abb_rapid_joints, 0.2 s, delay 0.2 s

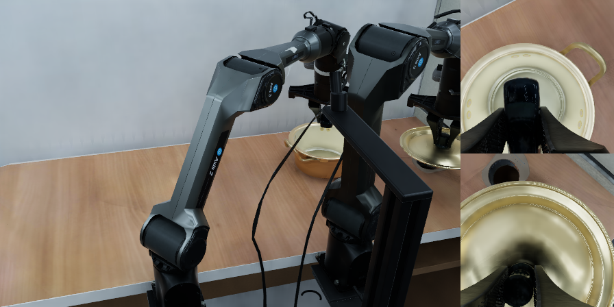R joints -66 87 -67 1 65 -10, 159 -423 148, 12 -15 -98, -76 -65 0, 23. L joints -55 126 -115 7 67 -28, 333 -243 126, 27 -19 -94, -47 -88 5, 28. Camera -640 216 693, 82 -20 -53, -23 -97 1
T_ROB_R: MoveAbsJ [-65.9,87.5,-66.9,0.8,64.7,-10.2], vmax, fine, tool0;
T_ROB_R: g_MoveTo 22.7;
T_ROB_L: MoveAbsJ [-55.1,125.8,-115.4,7.1,67.3,-27.6], vmax, fine, tool0;
T_ROB_L: g_MoveTo 28.0;

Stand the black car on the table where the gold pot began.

T_ROB_R: g_MoveTo 12.1;
T_ROB_L: MoveAbsJ [-54.0,123.6,-111.7,6.8,65.4,-26.5], vmax, fine, tool0;
T_ROB_L: g_MoveTo 16.8;
